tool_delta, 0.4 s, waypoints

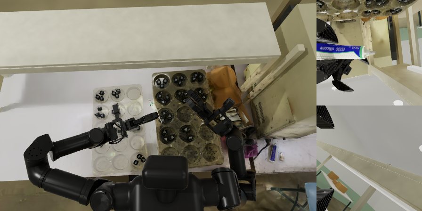R 133 913 410, -74 -35 57, 18 71 68, 105. L -12 1018 330, 93 -6 35, -1 -99 -15, 31. Camera 1406, 0 94 35, 100 0 0

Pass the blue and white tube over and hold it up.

R390511542490475546500 L500499500500499501469
